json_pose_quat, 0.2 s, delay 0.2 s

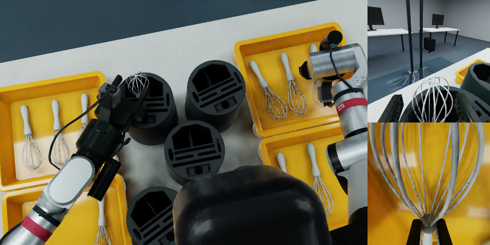R 468 -456 27, 23 -24 -94, 14 97 -21, 14. L 464 100 243, 78 -61 -14, -60 -79 9, 62. Camera 146 41 1097, 23 -5 -97, -21 -98 0
{"right": {"position": [0.468, -0.456, 0.027], "rotation": [0.123, 0.059, 0.984, -0.113], "gripper": 0.014}, "left": {"position": [0.464, 0.100, 0.243], "rotation": [0.241, 0.724, -0.213, 0.610], "gripper": 0.062}}

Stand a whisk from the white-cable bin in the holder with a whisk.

{"right": {"position": [0.467, -0.455, 0.043], "rotation": [0.121, 0.059, 0.984, -0.112], "gripper": 0.000}, "left": {"position": [0.458, 0.103, 0.259], "rotation": [0.243, 0.725, -0.211, 0.609], "gripper": 0.063}}
